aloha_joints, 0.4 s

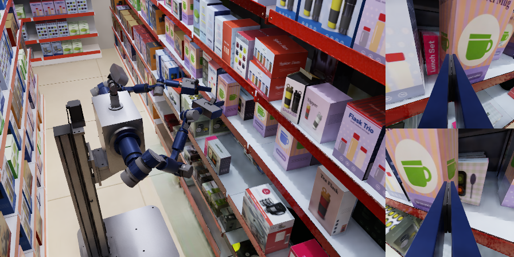R joints -53 116 55 -81 -26 49 29, 674 111 457, 91 37 -16, 37 -93 -7, 0. L joints -112 -48 126 -122 -7 36 -45, 678 291 457, 89 -44 -15, -43 -90 7, 0. Torso joints 554. Base. Camera -139 -1387 1442, 32 76 -56, 92 -39 0
[-1.962, -0.831, 2.207, -2.136, -0.117, 0.627, -0.793, 0.00, -0.927, 2.028, 0.957, -1.413, -0.462, 0.855, 0.509, 0.00, 0.554, 0.000, 0.000, 0.000]

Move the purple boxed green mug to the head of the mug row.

[-1.976, -0.828, 2.209, -2.119, -0.125, 0.622, -0.789, 0.00, -0.918, 2.029, 0.967, -1.396, -0.456, 0.850, 0.506, 0.00, 0.554, 0.000, 0.000, 0.001]
